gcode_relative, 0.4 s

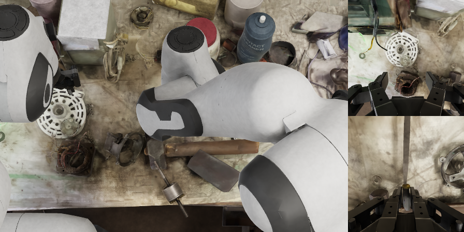R 337 4 66, -15 1 -99, -2 -100 -1, 14. L 321 274 217, 1 2 -100, 29 -96 -1, 64. Camera -23 -10 1244, 29 2 -96, 7 -100 0

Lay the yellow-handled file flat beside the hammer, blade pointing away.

T1 G91 G1 X-0.4 Y-0.5 Z0.9 A0.0 B0.3 C-0.2 S0.2
T2 G91 G1 X-0.2 Y0.4 Z-0.2 A0.0 B0.0 C0.0 S63.8
